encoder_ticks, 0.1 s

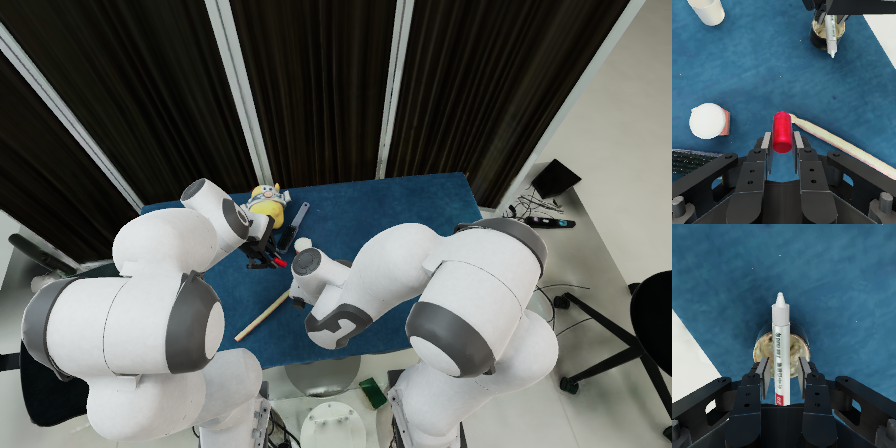R joints 44 -3 1 -165 -11 150 -60, 216 -42 69, -6 -21 -98, 95 -32 1, 27. L joints 16 -8 -23 -154 -41 133 88, 360 131 148, -14 -41 -90, -95 32 0, 18. Camera -112 -14 1137, 50 -3 -86, -8 -100 0
2550,2012,2065,171,1921,3756,1362,27,2226,1952,1782,294,1582,3561,3051,18

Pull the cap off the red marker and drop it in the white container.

2539,1869,2047,170,1960,3624,1313,40,2226,1952,1783,294,1582,3561,3051,0
